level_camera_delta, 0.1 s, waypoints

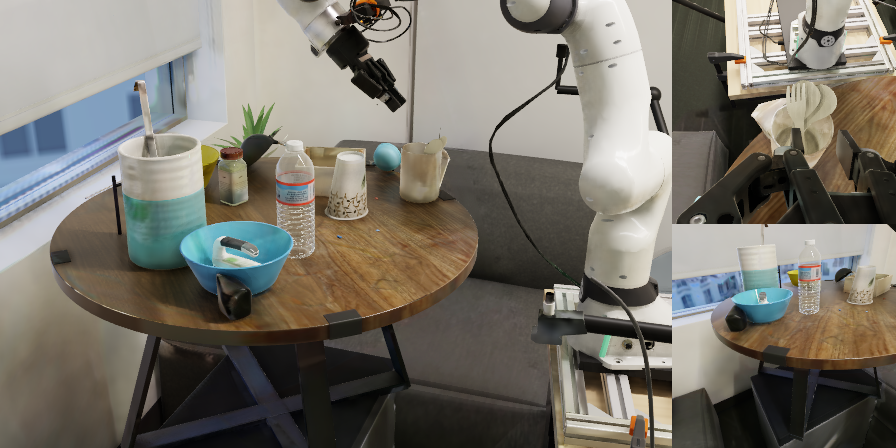R 117 399 1523, 68 69 -25, -35 0 -94, 34. Camera 590, 0 39 92, 100 0 0

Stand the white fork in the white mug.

R497502504498499496501
